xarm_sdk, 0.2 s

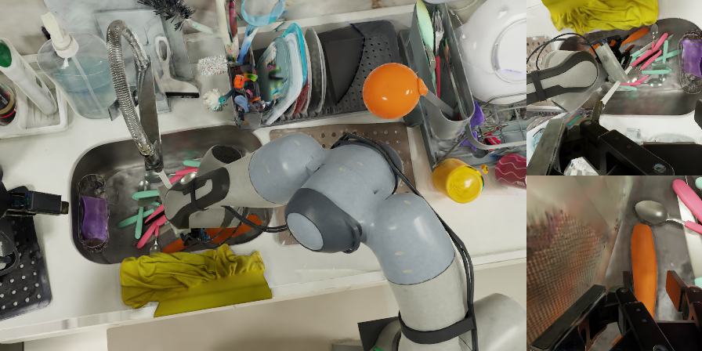R 364 179 -142, -30 43 -85, 94 30 -18, 39. L 338 350 348, 9 -37 -93, 19 92 -35, 88. Camera 68 14 1203, 31 -5 -95, -15 -99 0
right.set_servo_cartesian([364.3, 179.2, -141.8, -168.0, -29.3, 101.6])
right.set_gripper_position(372)
left.set_servo_cartesian([338.0, 349.5, 348.3, -159.3, 8.5, 171.7])
left.set_gripper_position(849)

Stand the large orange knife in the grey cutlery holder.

right.set_servo_cartesian([366.4, 179.1, -139.1, -168.2, -29.3, 101.7])
right.set_gripper_position(373)
left.set_servo_cartesian([338.4, 349.7, 348.7, -159.3, 8.5, 171.7])
